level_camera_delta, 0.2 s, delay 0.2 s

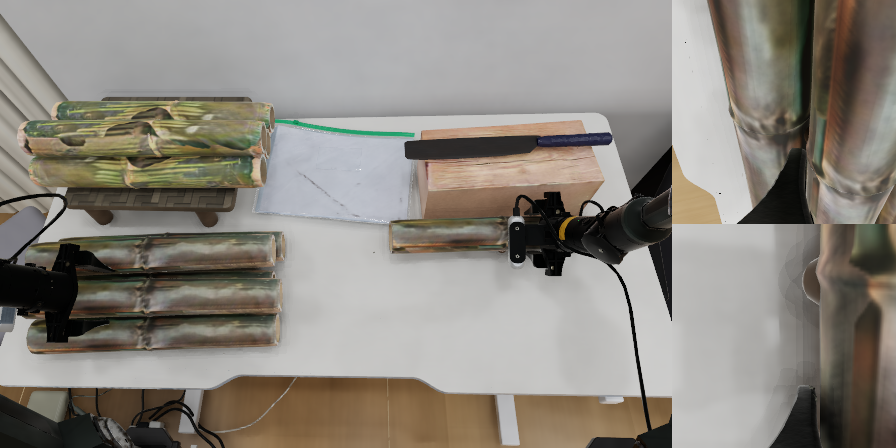R 319 807 407, -14 87 47, 1 -47 88, 67. L -421 706 261, 30 93 24, 1 -25 97, 74. Camera 855, -5 88 48, 100 6 0

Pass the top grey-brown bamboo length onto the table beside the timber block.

R498516503500500500478 L513549513501497501499
